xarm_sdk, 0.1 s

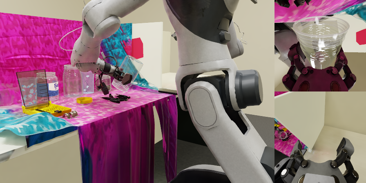R 351 -452 340, 89 37 -28, 37 -93 -3, 121. L 336 61 127, -36 -87 -33, 83 -46 32, 105. Camera -429 1017 274, 58 -79 -19, -81 -59 0
right.set_servo_cartesian([351.2, -452.5, 339.7, -173.5, -73.8, 15.6])
right.set_gripper_position(850)
left.set_servo_cartesian([336.4, 61.4, 126.8, 136.3, 62.7, 20.7])
left.set_gripper_position(741)

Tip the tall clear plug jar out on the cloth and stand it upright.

left.set_servo_cartesian([336.0, 59.6, 125.3, 135.5, 59.4, 19.7])
left.set_gripper_position(599)
